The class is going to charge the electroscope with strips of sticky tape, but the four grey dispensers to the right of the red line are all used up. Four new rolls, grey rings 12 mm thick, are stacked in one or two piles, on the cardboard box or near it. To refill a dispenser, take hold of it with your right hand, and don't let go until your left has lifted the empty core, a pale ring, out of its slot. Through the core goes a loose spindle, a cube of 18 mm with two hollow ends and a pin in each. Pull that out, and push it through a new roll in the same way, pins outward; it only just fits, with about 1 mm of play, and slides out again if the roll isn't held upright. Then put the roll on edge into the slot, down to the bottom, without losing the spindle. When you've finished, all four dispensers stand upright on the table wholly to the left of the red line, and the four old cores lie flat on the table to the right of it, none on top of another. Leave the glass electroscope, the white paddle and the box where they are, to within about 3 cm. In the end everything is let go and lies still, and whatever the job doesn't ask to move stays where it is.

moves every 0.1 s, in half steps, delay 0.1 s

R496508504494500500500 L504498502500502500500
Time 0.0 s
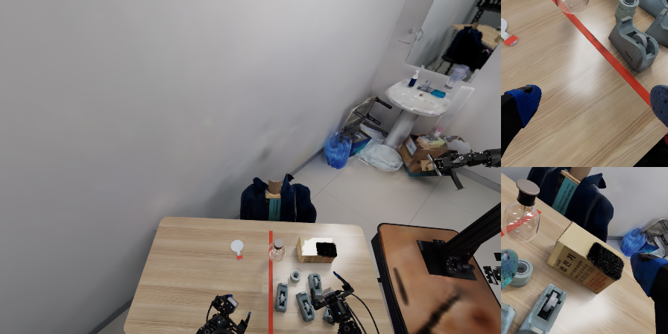C547 R572763339477519596585455529094e579746236 L488784319556552565577496437094e447740237

R490516509488500501500 L508496504502506500500
R479528519476498503500 L517488511504512498490
R471538528468498504500 L523484515504516498490e466500538
R468540532464498502500 L529480522506522498483e457500550
R466540534464498502500 L533478524506528500488
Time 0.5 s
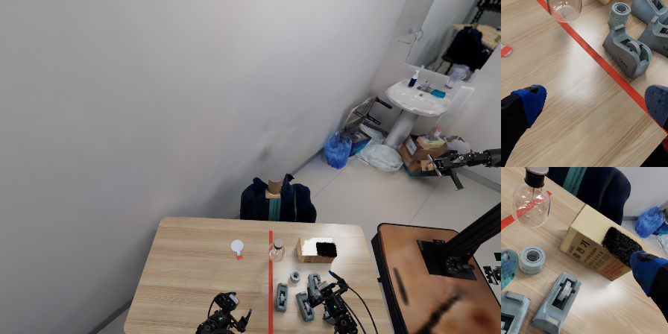C547 R568772343478540589586465537094e580750243 L492782322563549561571495430080e444741243

R466540536464496502500 L534474528508528498482
R466542538464498504500 L534472530510526497487
R468542540464498504500 L534474530508526498482e468500572
R464542538462498504500 L536472530508528498488e466496578
R466542538462498502500 L532474530510528501482
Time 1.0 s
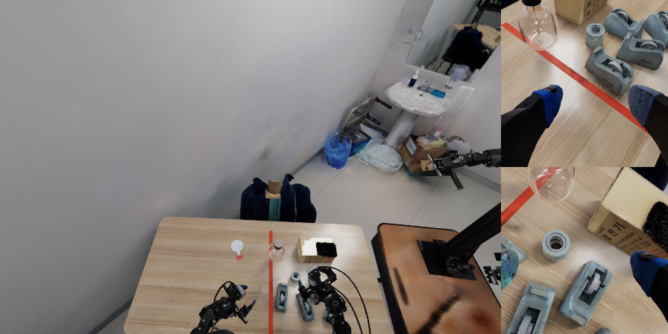C547 R562783349477565572586479546094e579755258 L500777328576544549556495417054e439743255

R466542538464498504500 L530474530510526499488
R477524527480498503500 L519482521506516500493e487492549
R485524521486498501481 L513486517506508500491e482484541
R487532513484498501481 L509492510504510502492
R486538509482498501489e498494536 L508492508504508500495
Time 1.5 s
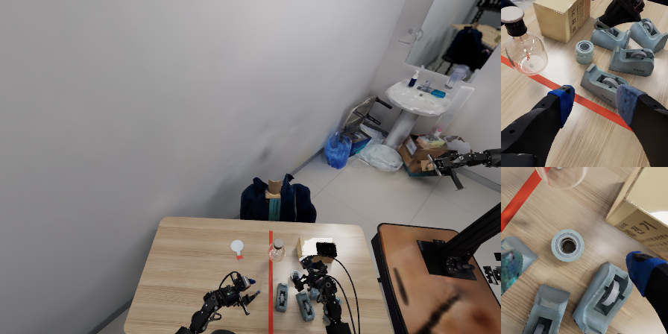C547 R557792355475579556586492550082e576757272 L505772333583540539543499410034e435743267

R489528511486498501500e502492532 L506494508502508500500
R492522508488498501500 L508496504502506500500e485482527
R496512506494500500500 L504498504e481476525
R498512504494500500489 L500500500
R494514502494500500489 L500498502500504502500
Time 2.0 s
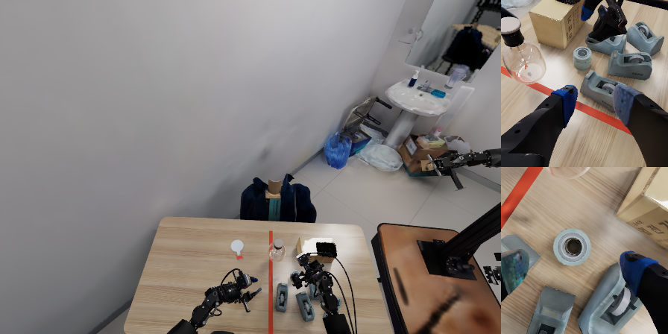C547 R555798357474584548586497551074e575756278 L507771334585539536539500408031e434741272

R494516502494498500494 L502498500
R494516502494498500500 L502500500e491486517
R496516502492498500500 L504500500500504500500e489482519
R494510502
R494504502
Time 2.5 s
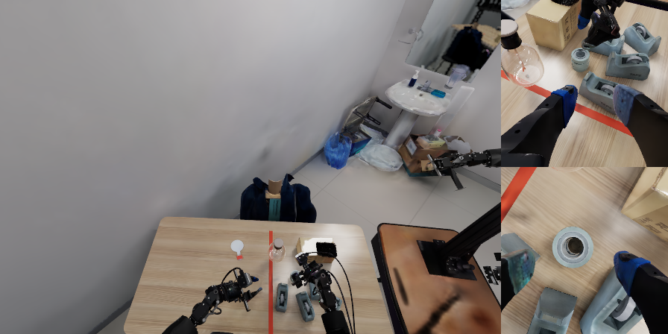C547 R555801358474586544586500551066e574756281 L508771335586539534537499407031e432739275

R496502500
R496502500
R496502498
R496500498
hold
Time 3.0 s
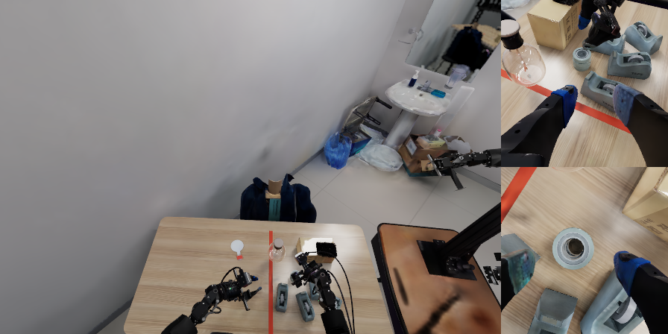C547 R555801358474586544586501551066e574756281 L507771335586539534536500407031e432738276

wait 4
R498512500
R496524500
R496536498
R496536498
R496530496
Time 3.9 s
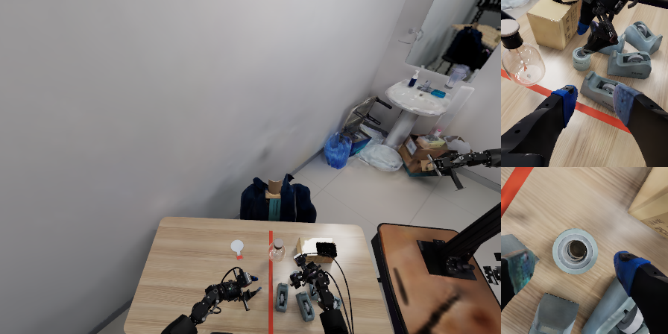C547 R554806358473586543586501551066e573756282 L507771335586539533536500407031e432738276

R498518498
R500514500
R500516502
R500516500
R500514500
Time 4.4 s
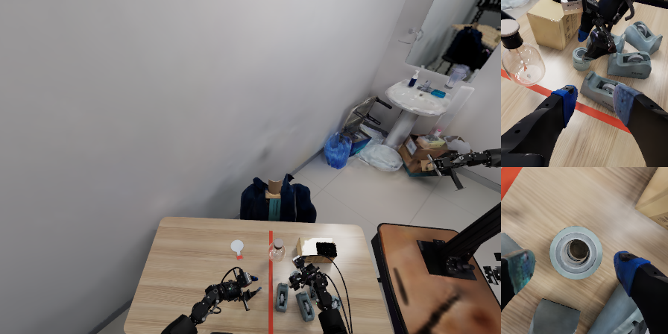C547 R553811358473586543586501551066e572756282 L507771335586539533536500407031e432738276

R500514500
R500516500
R500510500e508496504
R500504502500500500460e510496503
R502500504502502500460
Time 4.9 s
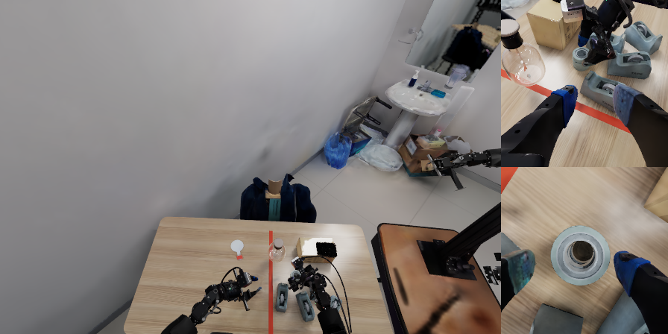C547 R552814357472586542585502552059e572756283 L507771335586539533536500407031e432738276

R508500504502504498460
R506500502500502500460
R504500500500502500460
R504500500500502500460
hold
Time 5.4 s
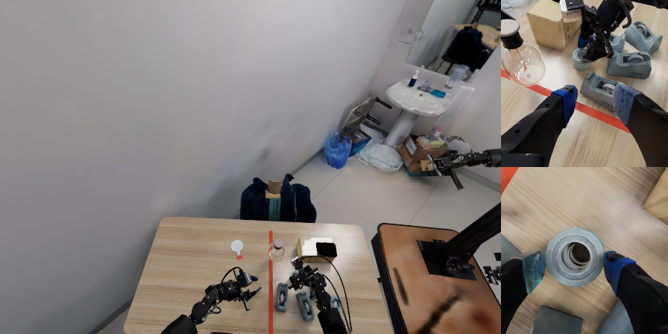C547 R552814358473586543586501552047e572756283 L507771335586539533536500407031e432738276

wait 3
R500490500
R500482500
R502454498508496500490
R506434494512494497490
R507412488524490497490
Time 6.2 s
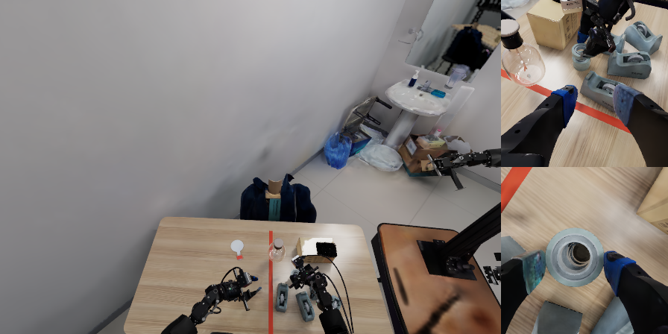C547 R552807358472585545585499553047e574756281 L507771335586539533536500407031e432738276

R507402484532486496490
R501418482534484494490
R493436484534482494490
R479454487534482496490
R477462489536482494490
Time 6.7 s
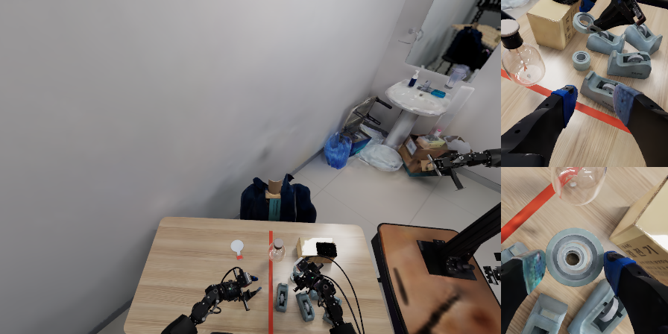C547 R552787356468570564578481560047e581754270 L507771335586539533536500407031e432738276

R473468489534482496490
R473468489534482496490
R471468490534482494490
R471468490534482494490
R469470490534482496490
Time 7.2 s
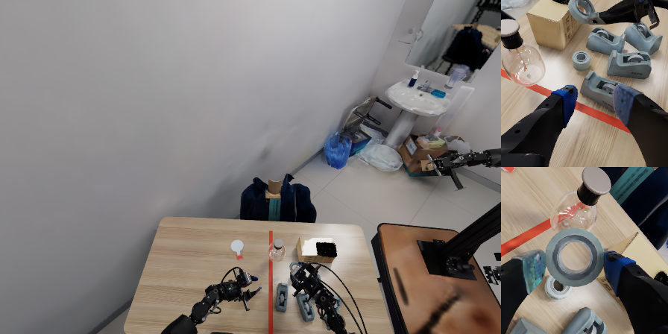C547 R546777355461548578568458560047e584753263 L507771335586539533536500407031e432738276

R469474488532484496490
R465488482532484496490
R461496478534482496490
R458508472532482496490
R458512472532484496490
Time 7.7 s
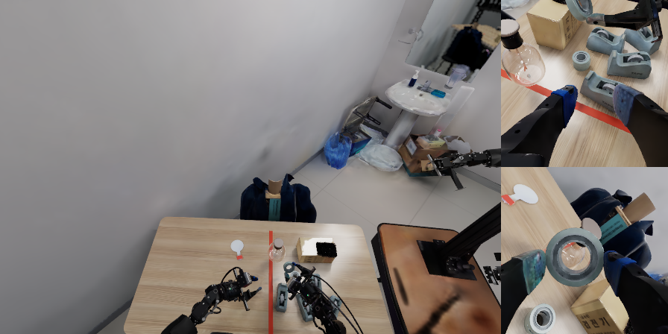C547 R538771352450523583557436552047e585752259 L507771335586539533536500407031e432738276

R458514472532484496490
R456512472530482496490
R456512472530482494490
R457510474532484496490
R457508476532484496490
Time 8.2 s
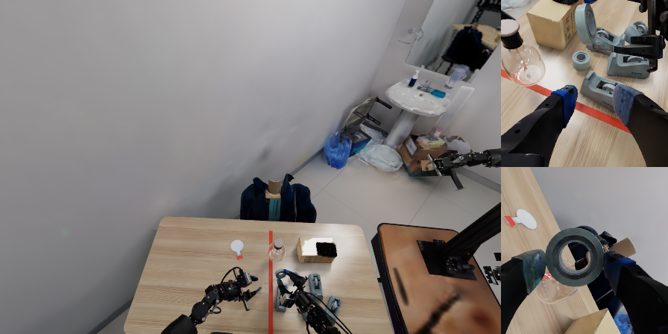C547 R528772345439501579547420538047e582753258 L507771335586539533536500407031e432738276

R463506480530486496490
R473504487520490499490
R477506489516492499490
R477502491516492497490
R479504491514492497490
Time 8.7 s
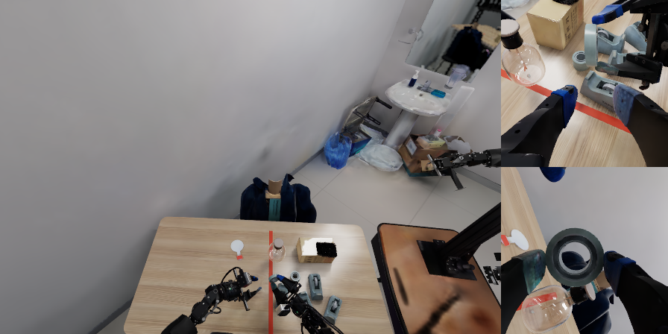C547 R521773341431487571542412524047e579756260 L507771335586539533536500407031e432738276

R484500493512494499490
R486502493510494499490
R484502493510494499490
R484502493512494499490
R486500495508496500490e478510497
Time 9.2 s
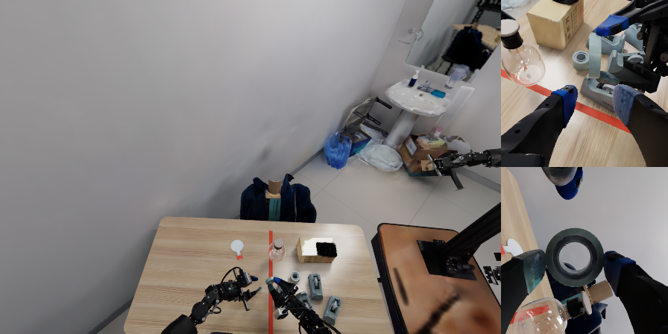C547 R518773339428480566540410517047e576757262 L507771335586539533536500407031e432738276

R492502498e482506493
hold
R498504498
R498504498
hold
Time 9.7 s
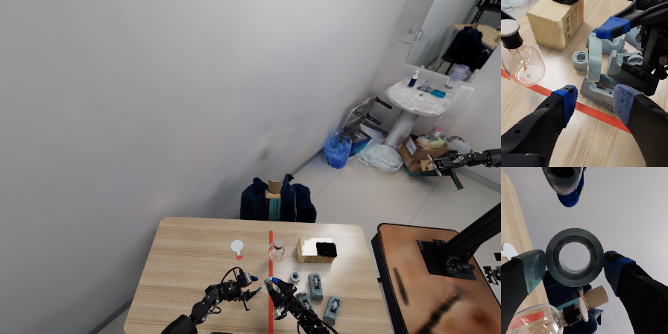C547 R517773339427478565540409514047e574758262 L507771335586539533536500407031e432738276

hold
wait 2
L512502503
L520504505
L518502505
L516502505
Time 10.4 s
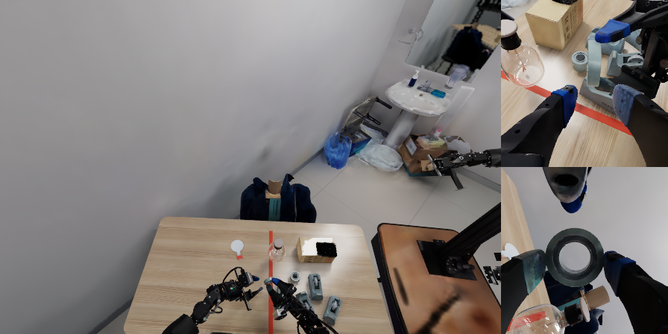C547 R517773339427479565539409515047e574758261 L509771335586540533536500407031e433739276

L514504507e503500516
L516504507e503500518
L512502507
L511502509
L514506507
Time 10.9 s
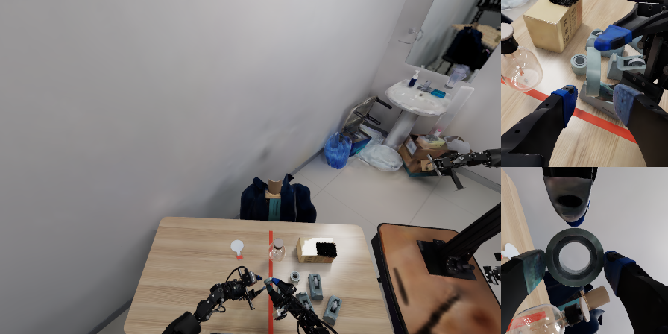C547 R517773339427479565539409515047e574758261 L512772336586540533536500407031e434740279

L510504505500500500469
L506502504500500500469
L502500502502500500483
L502500502500500500490
L502502500500500500490
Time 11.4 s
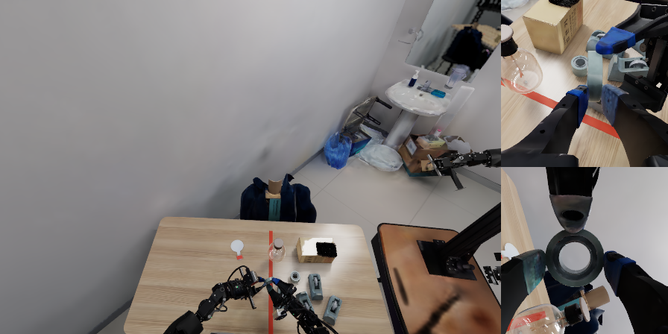C547 R517773339427479565539409515047e574758261 L513773337586540533536501407011e435741280

L502500500500500500490
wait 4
R500500500500500500515
R500500500500500500515
R500498500500500500513
hold
